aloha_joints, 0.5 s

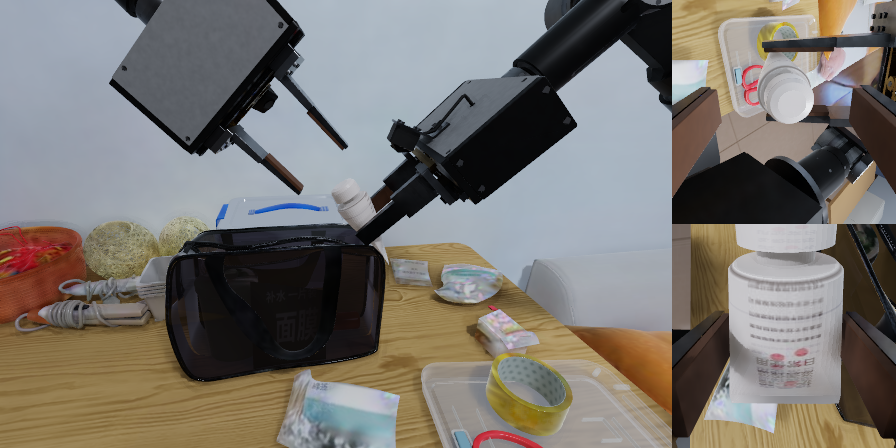R joints 22 77 31 -84 116 81 -5, 418 -28 267, 0 71 -71, 100 0 0, 43. L joints -50 78 -8 -77 -145 69 -80, 425 28 325, 1 -70 -71, 0 -71 70, 54. Torso joints 237. Base. Camera 119 1 389, 92 1 -39, 2 -100 1
[-0.874, 1.365, -0.139, -1.351, -2.534, 1.212, -1.403, 0.73, 0.382, 1.337, 0.543, -1.468, 2.033, 1.416, -0.087, 0.59, 0.237, 0.000, 0.000, 0.000]

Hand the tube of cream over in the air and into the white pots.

[-0.877, 1.357, -0.126, -1.416, -2.513, 1.138, -1.441, 0.71, 0.381, 1.337, 0.544, -1.467, 2.034, 1.418, -0.090, 0.00, 0.237, 0.000, 0.000, 0.000]
